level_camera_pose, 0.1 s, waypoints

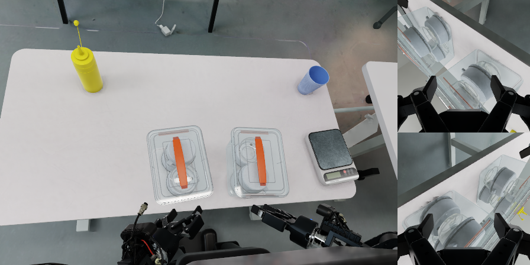R 310 761 68, -66 57 49, -69 -72 -9, 87. L 100 756 57, 53 54 65, -70 72 -4, 87. Camera 851, 16 92 35, 99 -17 0
R577690267434557549431428491087 L525689264553554565430572496087

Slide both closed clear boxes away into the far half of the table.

R577692267436558550429430492087 L524692264550556566429571493087
